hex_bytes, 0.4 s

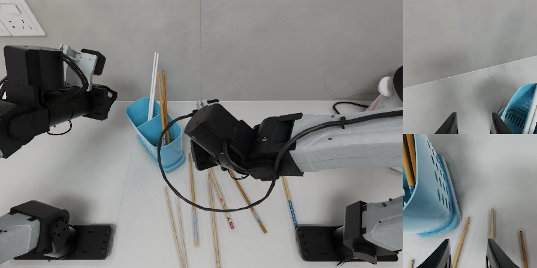R -2 458 282, -37 73 58, 91 16 39, 31. L -226 387 379, 21 58 78, 97 1 -26, 28. Camera 572, -1 83 56, 100 1 0

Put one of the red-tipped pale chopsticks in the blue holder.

728880A2D6BC4FE83BAD9800800800800800800B69
